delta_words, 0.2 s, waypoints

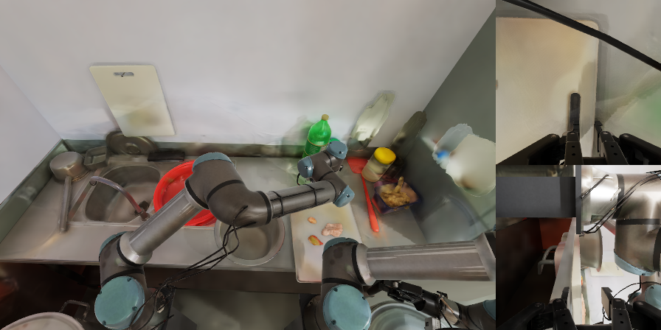R 506 907 214, -91 0 41, 0 -100 0, 46. L 344 903 607, 1 100 0, -2 0 100, 21. Camera 928, 0 75 66, 100 -1 0

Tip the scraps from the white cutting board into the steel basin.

R down 5 away 1 tipaway 0 close 1 L right 1 down 2 near 2 tipaway 0 close 21
